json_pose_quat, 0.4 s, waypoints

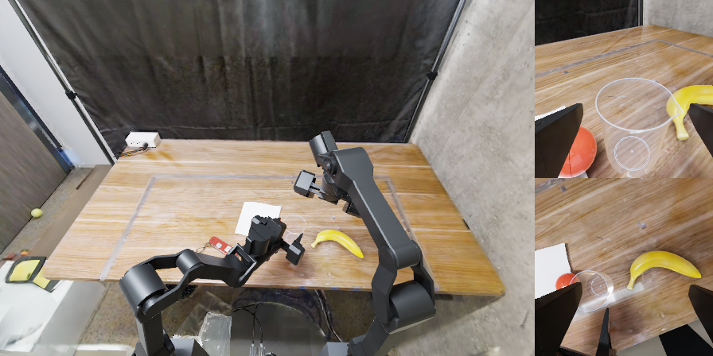R 360 -185 240, 37 -12 -92, -43 -90 -6, 86. L 360 -83 103, 74 -61 -28, -63 -77 0, 86. Camera -87 -27 790, 70 2 -71, 2 -100 -1
{"right": {"position": [0.360, -0.185, 0.240], "rotation": [0.016, 0.955, -0.219, 0.198], "gripper": 0.086}, "left": {"position": [0.360, -0.083, 0.103], "rotation": [0.200, 0.754, -0.270, 0.565], "gripper": 0.086}}

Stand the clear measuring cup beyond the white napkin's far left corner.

{"left": {"position": [0.379, -0.100, 0.066], "rotation": [0.197, 0.755, -0.266, 0.566]}}
